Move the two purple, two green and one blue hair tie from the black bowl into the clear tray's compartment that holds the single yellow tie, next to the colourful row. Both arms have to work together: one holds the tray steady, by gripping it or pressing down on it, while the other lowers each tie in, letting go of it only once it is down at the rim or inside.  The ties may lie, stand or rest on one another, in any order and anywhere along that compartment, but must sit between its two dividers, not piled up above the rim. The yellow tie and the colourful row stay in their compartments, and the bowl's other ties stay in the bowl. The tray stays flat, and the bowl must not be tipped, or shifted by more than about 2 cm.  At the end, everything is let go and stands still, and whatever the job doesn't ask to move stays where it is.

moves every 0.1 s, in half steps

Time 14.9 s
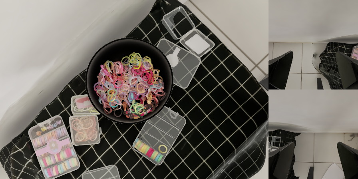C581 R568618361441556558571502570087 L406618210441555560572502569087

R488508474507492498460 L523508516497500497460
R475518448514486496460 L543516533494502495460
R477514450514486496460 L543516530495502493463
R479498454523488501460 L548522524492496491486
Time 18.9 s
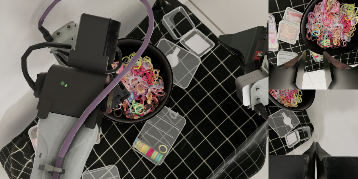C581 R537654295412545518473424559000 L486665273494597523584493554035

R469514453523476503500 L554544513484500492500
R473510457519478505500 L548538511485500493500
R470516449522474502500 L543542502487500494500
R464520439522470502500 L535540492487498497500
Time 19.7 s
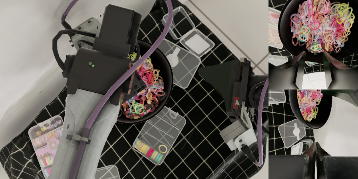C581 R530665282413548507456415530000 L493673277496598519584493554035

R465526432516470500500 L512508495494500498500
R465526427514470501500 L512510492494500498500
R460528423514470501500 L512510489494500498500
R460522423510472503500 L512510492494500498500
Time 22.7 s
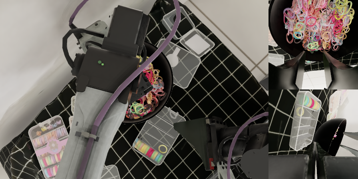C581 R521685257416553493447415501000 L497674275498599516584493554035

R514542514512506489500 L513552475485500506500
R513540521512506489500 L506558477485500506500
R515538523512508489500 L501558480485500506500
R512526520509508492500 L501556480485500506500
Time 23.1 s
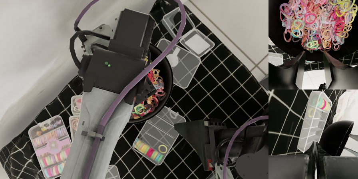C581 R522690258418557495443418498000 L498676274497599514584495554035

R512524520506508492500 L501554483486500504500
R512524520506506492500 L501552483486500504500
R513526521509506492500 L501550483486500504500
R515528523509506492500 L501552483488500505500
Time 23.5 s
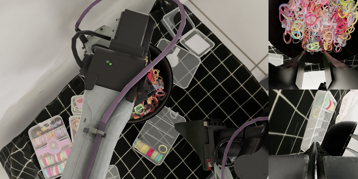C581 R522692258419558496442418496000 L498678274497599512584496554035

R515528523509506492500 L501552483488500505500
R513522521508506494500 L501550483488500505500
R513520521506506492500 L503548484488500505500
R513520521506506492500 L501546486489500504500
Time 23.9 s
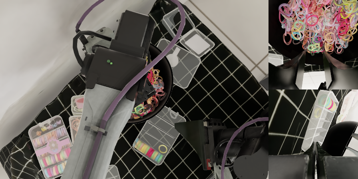C581 R522692258419558496442418496000 L498679273496599511584497555035

R513520521506506492500 L501544486489500504500
R513520521506506492500 L503540487489500504500
R513520521506506492500 L503540487489500504500
R513520519506506492500 L503536487492500504500
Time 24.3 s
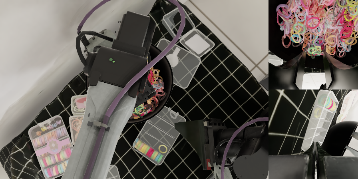C581 R522692258418558497442418497000 L498683272496600507584500555035

R513520519506506492500 L502522488
R513520519506504492500 L500506497
R513518516506502492500 L501498508
R513518513506500492500 L500496510
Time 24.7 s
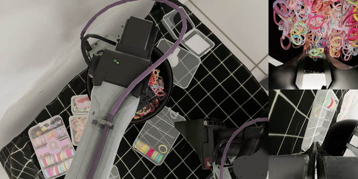C581 R522692259418557498443418498000 L499685270495600505584502555035

R513518513506500492500 L498496509
R512516510506500492500 L499496507
R512516510506500492500 L499496504
R512516510506500492500 L497496503
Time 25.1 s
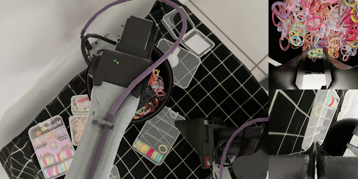C581 R522692260418558500442418498000 L499685271495600506584501555035

R509516508505498491500 L497496503
R507512504502496494500 L497496503
R507512504502496494500 L499496502
R508512499502496494500 L499496502
R508512499502496494500 L499496502
R507512501502496494500 L499496502
R507510504502498494500 L499496502
R507510504504498495500 L499496502
R509510502504496495500 L499496502
R507510504504498495500 L499496502
R507510504502498494500 L499496502
R507510504502498494500 L499496502
R507510504502498494500 L499496502500500500476
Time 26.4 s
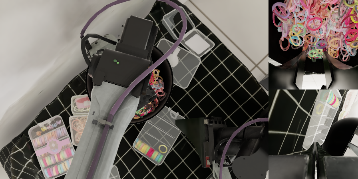C581 R523693260419558500442419497000 L499685271495600506584501555031

R507510504504498495500 L499496502500500500476
R507510504504498495500 L500496500500500500485
R507510504504498495500 L500500497498500499493
R507510504502498494500 L498500496497500500493
R507512504502498494500 L498500496497500500493
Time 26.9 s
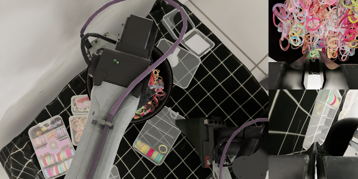C581 R523693260419558500442419497000 L499685272495600507584501555018

R507510504502498494500 L500486500501500498490
R507510504504498495500 L500472503505500497490
R507510504504498495500 L499456507508500496490
R507510504504498495500 L501440511514500496490
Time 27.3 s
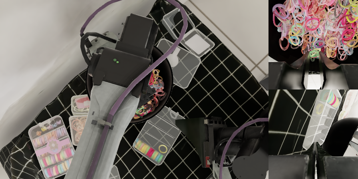C581 R523693260419558500442419497000 L499684273495600508584500555018

R507510504502498494500 L506420508521510494490
R507510504502498494500 L512408502529518493490
R507512504502498494500 L515412494534530494490
R507510504504498495500 L522430489537540496490
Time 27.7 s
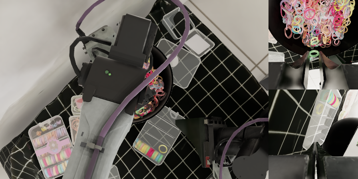C581 R523693260419558500442419497000 L499672272498598519587492549018

R507510504504498495500 L530454491536548501490
R507510504504498495500 L534470494537552502490
R507510504502498494500 L533476498539554503490
R507510504502498494500 L528474500540554505490
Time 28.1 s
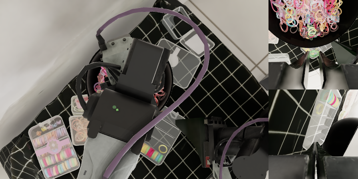C581 R523693260419558500442419497000 L503669267503595530596489527018

R507510504502498494500 L529472503543554504490
R507510504504498495500 L529474503545554506490
R507510504504498495500 L527480502545554508490
R507510504504498495500 L529482503545554508490
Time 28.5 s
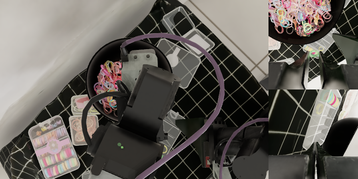C581 R523693260419558500442419497000 L506669262508591541600491502018

R507510504502498494500 L526486503544554510490
R507510504502498494500 L526488503545552511490
R507510504502498494500 L524494502544552513490
R507510504504498495500 L524498502545552514490
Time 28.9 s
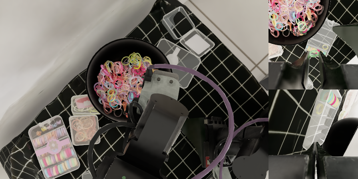C581 R523693260419558500442419497000 L508672257513586549597499476018

R507510504504498495500 L520510504543554514490
R507510504504498495500 L517520504541554516490
R507510504502498494500 L515526510533544514490
R507510504502498494500 L514524517527536512490
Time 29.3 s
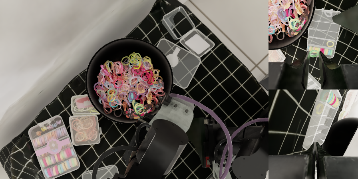C581 R523693260419558500442419497000 L508679253517583553589510456018

R507510504502498494500 L515516523522528508490
R507510504504498495500 L512518520518522507490
R507510504504498495500 L510522513512518505490
R507510504504498495500 L510528510507514504490
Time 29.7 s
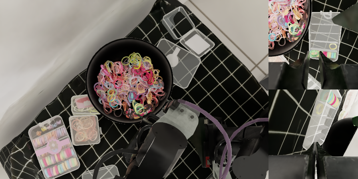C581 R523693260419558500442419497000 L508681255519581556585516449018

R507510504502498494500 L508530509505510504490
R507510504502498494500 L508532506503508503490
R507510504502498494500 L506532505502508501490
R507510504504498495500 L506530505502508501490
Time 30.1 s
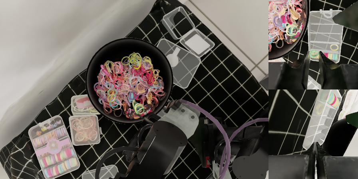C581 R523693260419558500442419497000 L508684255518582555583517447018

R507510504504498495500 L505530507502508501490
R507510504504498495500 L505524507502506501490
R507510504502498494500 L506518505503506500490
R507510504502498494500 L508514506504506498490
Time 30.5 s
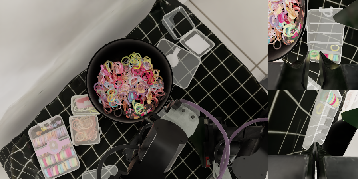C581 R523693260419558500442419497000 L507686255517583553583517446018

R507510504502498494500 L506512508504506498490
R507510504504498495500 L506510508504506498490
R507510504504498495500 L508512506504506498490
R507510504504498495500 L506510505504504498490
R507510504502498494500 L506508502
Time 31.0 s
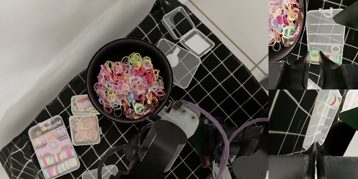C581 R523693260419558500442419497000 L507687255518582554582518445018

R507510504502498494500 L506502502
R507510504502498494500 L506500502
R507510504504498495500
R507510504504498495500
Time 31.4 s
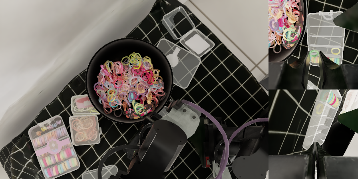C581 R523693260419558500442419497000 L508687256519581555582519446018

R507510504504498495500 L501502496
R507510504502498494500 L500502497
R507510504502498494500
R507510504502498494500
R507510504504498495500
R507510504504498495500
R506510502502498494500 L501510496496502502490
R506510502502498494500 L499518494
R504510501502498494500 L499524494493502502490
R506510499504498495500 L501518496
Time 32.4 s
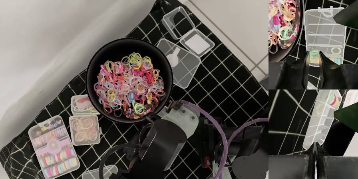C581 R523693260419558500442419497000 L507690255517583553581518445018

R504510498504498495500 L503514497496502502490
R504510498502498494500 L501512498
R503510497502498494500 L501512498496502502490
R503510497 L500514497
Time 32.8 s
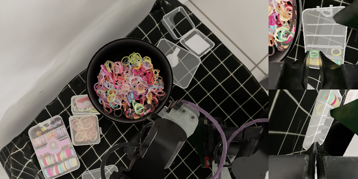C581 R522693260419558501442419497000 L508692255517583552581518444018

R501510496 L499514494
R501510496 L498510493495500503490
R502510494 L496508492495500503490
R504510495 L496508492495500503490
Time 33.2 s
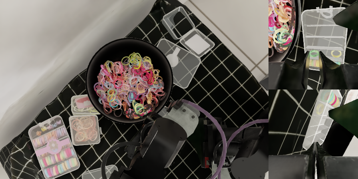C581 R522693260419559501441419496000 L508693255517583552581518444018

R504510495 L496508492495500503490
R504510495 L496508492495500503490
R503510497 L496508492495500503490
R503510497 L496508492495500503490
R504510495 L496506492
R504510495 L496506492495500503514
R504510495 L498506493496500502506
R504510495 L498506493
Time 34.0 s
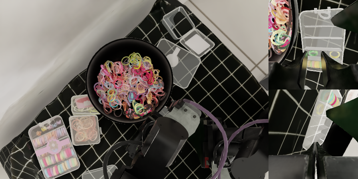C581 R522693260419559501441419497000 L509693255518584551581517444026

R504510495 L494502492
R504510495 L492502494
R504510495 L492502494
R504510495 L492502494
R504510495 L496484502504500498500
R504510495 L500464510509498495500
R504510495 L503448513514498493500
R504510495 L504432514518500491500
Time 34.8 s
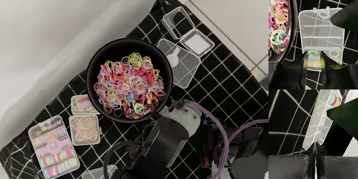C581 R522693260419559501441419497000 L509692255518584551581517443024

R504510495 L509406518524498486500
R504510495 L513388521530498483500
R504510495 L511366546525490482511
R504510495 L507354563517482483511
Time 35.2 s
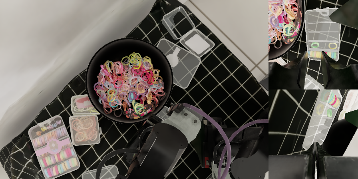C581 R522693260419559501441419497000 L508682254520582554581517444031

R504510495 L494372583500474487507
R504510495 L477400590488470490500
R504510495 L456456575470468496500
R504510495 L448502550457470501500
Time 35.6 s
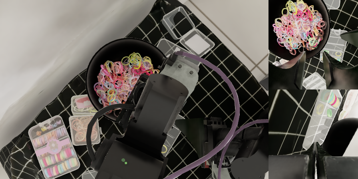C581 R522693260419559501441419497000 L505668269513585551589513456034

R504510495 L449518530453472500500
R504510495 L456512526457474498500
R504510495 L470500517473480496500
R504510495 L474502512478482495500
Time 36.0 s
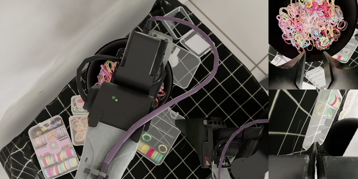C581 R522693260419559501441419497000 L497673272505595531593507464034

R504510495 L480504509481486495500
R504510495 L482504522484486494500
R504510495 L481506523487486494500
R504510495 L488500518492488494500
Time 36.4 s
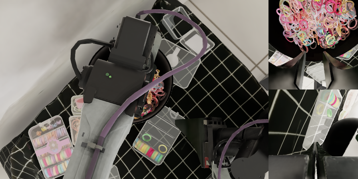C581 R522693260419559501441419497000 L493676272502598519595504468034

R504510495 L494496516497490495500
R504510495 L499496517499492494500
R504510495 L499502523499492494500
R504510495 L497506523499492494500
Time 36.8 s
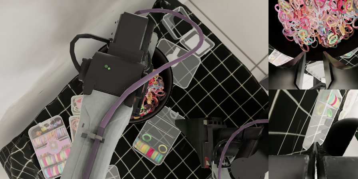C581 R522693260419559501441419497000 L492678272501599513595504470034

R504510495 L494508523498490493500
R504510495 L495502522501490493500
R504510495 L499496523505492494500
R504510495 L502492523508494494500
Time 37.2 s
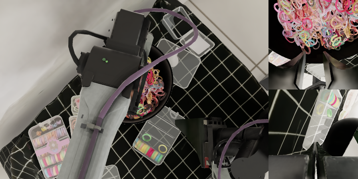C581 R522693260419559501441419497000 L491680271500600509596503471034

R504510495 L505490525509494492500
R504510495 L505490525509494492500
R504510495 L505490525509494492500
R504510495 L504490524508496494500
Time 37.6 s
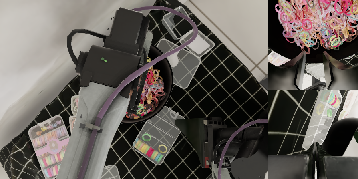C581 R522693260419559501441419497000 L492679272501599511596502473034

R504510495 L502494520507496495500
R504510495 L501500514505498497500
R504510495 L504504508
R504510495 L503504505
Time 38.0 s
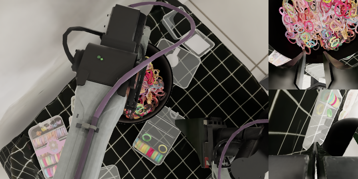C581 R522693260419559501441419497000 L492678274503599512597500474034

R504510495 L502504504
R504510495
R504510495
R504510495 L500504497
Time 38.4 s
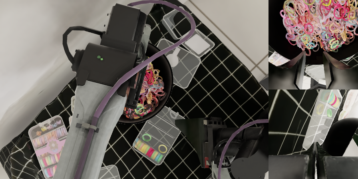C581 R522693260419559501441419497000 L492678275503599514597500474034

R504510495 L498504496
R504510495 L499504494
R504510495 L498502496
R504510495
